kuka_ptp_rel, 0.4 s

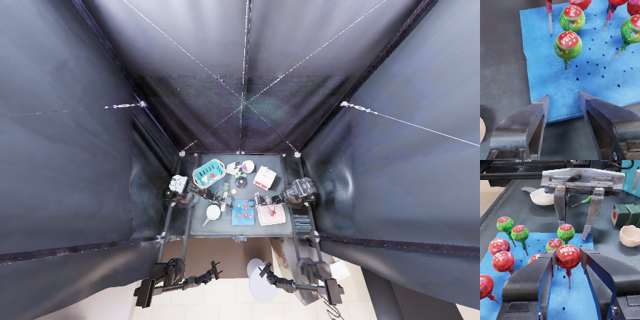R joints 15 10 59 12 -58 -3, -79 -46 93, -9 97 -23, 100 9 -2, 22. L joints -10 10 55 -2 -30 1, -70 60 32, -13 -80 -58, -99 17 0, 31. Camera -252 44 1246, 44 -3 -90, 0 -100 3

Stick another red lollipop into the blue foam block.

R: PTP_REL {A1 -0.28, A2 -0.01, A3 0.09, A4 -0.32, A5 -0.03, A6 0.16}
R: GRIP(7.1)
L: PTP_REL {A1 0.00, A2 0.09, A3 0.00, A4 0.00, A5 -0.09, A6 -0.01}
L: GRIP(30.8)
